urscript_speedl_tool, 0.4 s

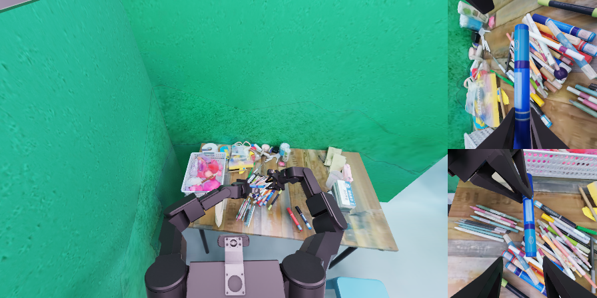R 214 992 653, -70 71 10, 9 -5 99, 41. L 107 1022 665, 47 66 58, -5 68 -73, 15. Camera 1171, -2 73 69, 100 3 0

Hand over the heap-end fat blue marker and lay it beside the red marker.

speedl(in_tool([0.000, 0.000, 0.000, 0.00, 0.00, 0.00]), a=5) # right
rq_move(148) # right
speedl(in_tool([0.002, -0.001, -0.001, 0.00, 0.00, 0.00]), a=5) # left
rq_move(255) # left
